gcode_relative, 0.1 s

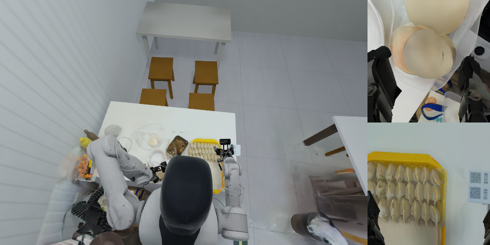R 461 -258 217, 81 9 -58, 13 -99 3, 120. L 232 186 108, 21 -26 -94, -88 -47 -6, 67. Camera 30 -1 1364, 46 3 -89, 10 -99 2

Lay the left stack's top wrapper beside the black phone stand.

T2 G91 G1 X-1.6 Y-0.3 Z0.0 A-0.5 B-0.2 C-3.0 S73.6
